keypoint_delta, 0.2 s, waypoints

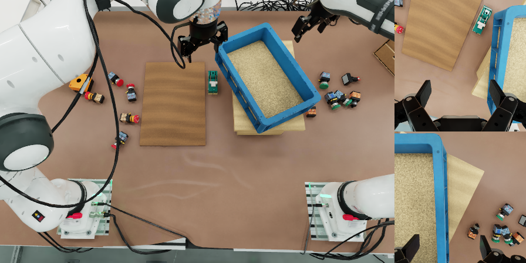R 364 670 559, 2 100 -2, 92 -1 40, 89. L 6 637 461, 0 100 -3, 92 1 38, 89. Camera 1036, -2 95 31, 100 2 0

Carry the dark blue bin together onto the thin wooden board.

R485521481493498499498500508 L584530493499499510503501500
